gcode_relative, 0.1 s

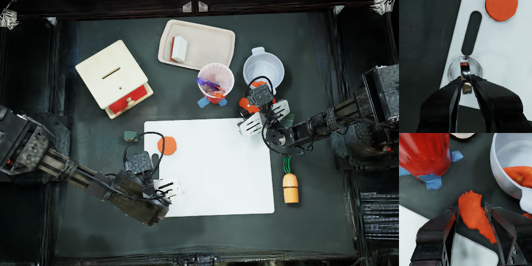R 109 -147 13, 66 35 -67, 46 -89 -2, 33. L -132 124 74, 33 10 -94, 31 -95 1, 11. Camera -227 -4 1053, 24 0 -97, -4 -100 -1

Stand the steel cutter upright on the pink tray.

T1 G91 G1 X-5.6 Y0.3 Z3.1 A0.0 B0.0 C0.0 S25.6
T2 G91 G1 X8.3 Y-3.1 Z9.5 A-0.2 B0.6 C-1.3 S0.0
